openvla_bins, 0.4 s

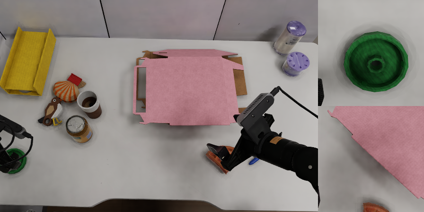R 163 66 681, -52 -17 84, 70 -65 30, 96. L -448 144 801, -1 40 91, 87 45 -19, 96. Camera 863, 1 -40 -91

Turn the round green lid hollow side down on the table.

128 128 128 128 128 128 246 128 137 147 128 128 128 246
